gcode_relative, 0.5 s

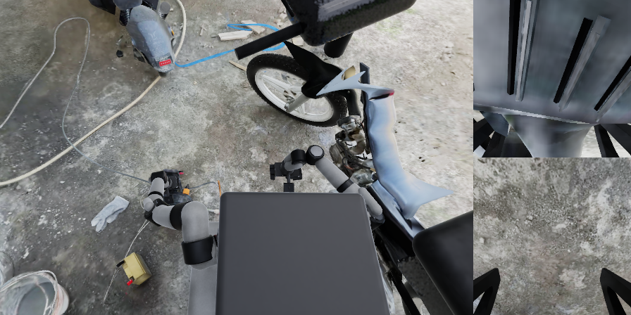R 358 -172 290, -1 0 -100, 0 100 0, 89. L 433 410 17, 25 5 -97, -21 98 0, 75. Camera -151 46 1407, 48 0 -88, 0 -100 0

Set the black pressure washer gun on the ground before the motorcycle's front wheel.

T2 G91 G1 X-0.6 Y-0.3 Z-0.7 A-0.1 B-0.3 C0.2 S22.4
